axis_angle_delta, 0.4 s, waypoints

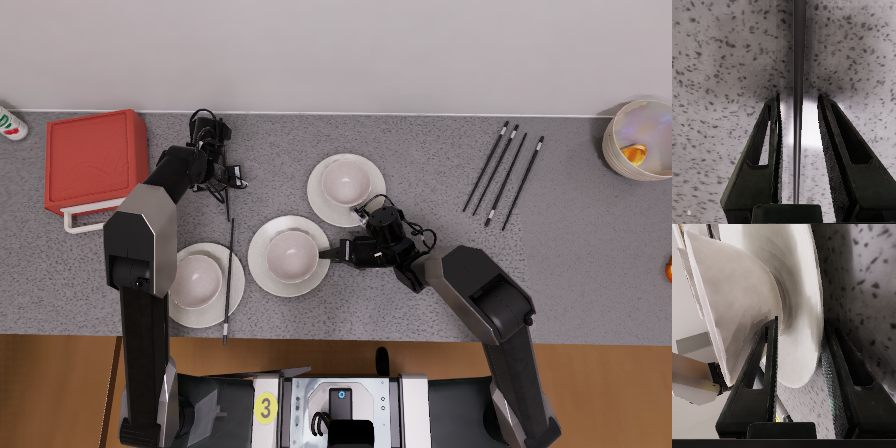R 317 33 23, 3 88 -48, -2 -47 -88, 25. L 492 271 17, 26 4 -97, 16 -99 0, 26. Camera 151 11 843, 28 0 -96, 1 -100 1

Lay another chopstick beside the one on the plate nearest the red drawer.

right position: 0.0 -0.1 -0.3; rotation: -0.76 0.01 -0.65 0.4; gripper: 0.0
left position: 0.1 0.0 -0.3; rotation: -0.09 -1.00 -0.01 0.2; gripper: 0.0
